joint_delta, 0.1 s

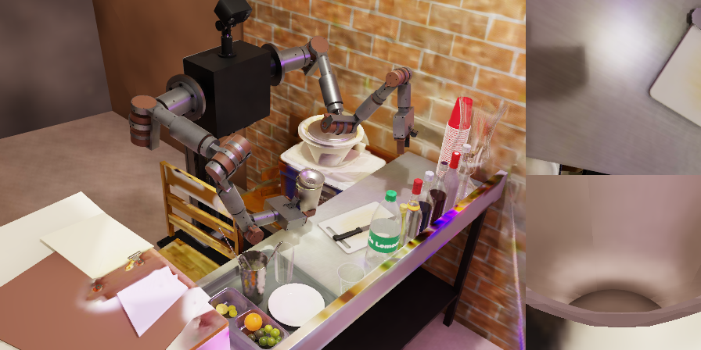R joints -10 86 -65 -74 102 -57 2, 528 -32 95, 17 97 -18, 98 -18 -5, 67. L joints -141 -105 78 -101 21 135 -14, 655 379 235, 22 -9 -97, 29 -94 15, 72. Torso joints 581. Base. Camera 1508 -1213 1283, -59 58 -56, 70 72 0

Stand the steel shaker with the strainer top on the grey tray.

R475449447449572399457459 B500500500
